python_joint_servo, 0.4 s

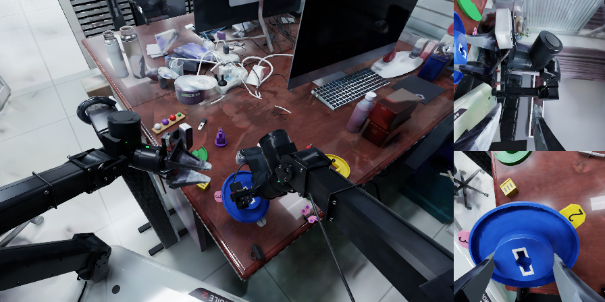R joints 41 99 81 -47 -14 0, 278 1 109, 12 45 -88, 72 -65 -24, 75. L joints -11 56 37 6 71 -74, 216 90 244, 13 -99 -9, 0 -9 100, 44. Camera -43 -61 654, 61 24 -75, 36 -93 0
right.servo_j([0.718, 1.722, 1.407, -0.822, -0.249, -0.002])
right.gripper.move(0.075)
left.servo_j([-0.197, 0.985, 0.646, 0.106, 1.240, -1.293])
left.gripper.move(0.044)

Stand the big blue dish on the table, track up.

right.servo_j([0.836, 2.121, 1.782, -1.196, 0.012, 0.138])
right.gripper.move(0.035)
left.servo_j([-0.196, 0.992, 0.637, 0.085, 1.259, -1.302])
left.gripper.move(0.045)
